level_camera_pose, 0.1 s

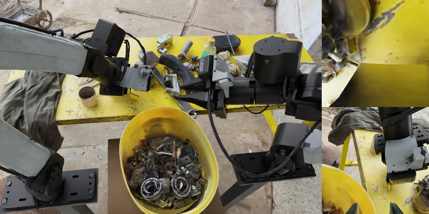R 80 389 315, -90 37 22, 11 -29 95, 23. L -75 517 446, 26 84 48, -6 51 -86, 38. Camera 567, 5 82 57, 100 -6 0
R520597329410537522511471595023 L481629362526584548494551414038

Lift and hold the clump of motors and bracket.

L481626362527583548494551414000
